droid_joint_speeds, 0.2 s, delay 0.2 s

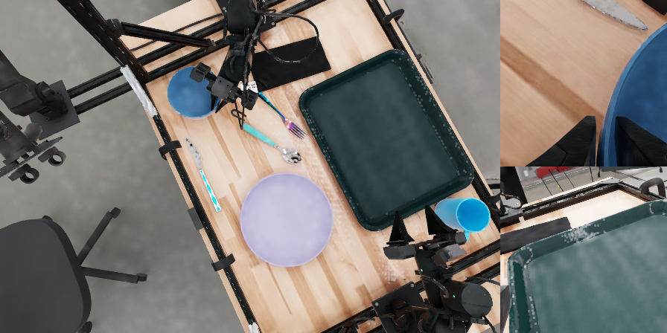R joints -33 31 0 21 -19 11, 101 -212 155, 26 95 -15, 93 -29 -24, 80. L joints -30 70 19 4 22 9, -200 250 57, -64 -34 -69, -60 78 17, 8. Camera -225 -14 832, 5 10 -99, 90 -44 0

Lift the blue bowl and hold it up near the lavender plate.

[0.00, 0.00, 0.00, 0.00, 0.00, 0.00, 0.00, -0.02, -0.19, 0.14, -0.32, -0.01, -0.01, 1.00]
